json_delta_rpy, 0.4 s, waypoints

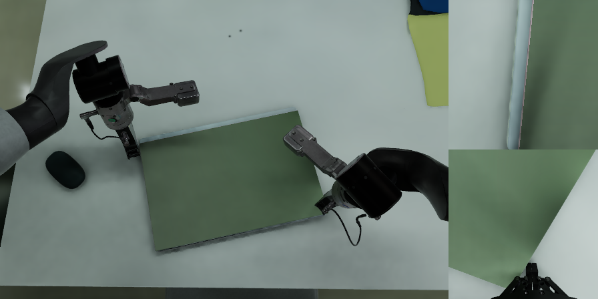R 338 -177 20, 17 2 -98, 66 -74 11, 0. L 430 236 17, -16 -2 -99, -93 -35 16, 0. Camera 138 4 864, 33 4 -94, 3 -100 -4

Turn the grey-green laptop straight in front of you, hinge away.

{"right": {"position": {"x": -3.3, "y": -2.1, "z": -5.2}, "rotation": {"roll": 1.2, "pitch": 1.0, "yaw": 0.0}}, "left": {"position": {"x": -12.3, "y": -1.0, "z": -6.0}, "rotation": {"roll": -0.7, "pitch": -0.2, "yaw": -0.5}}}
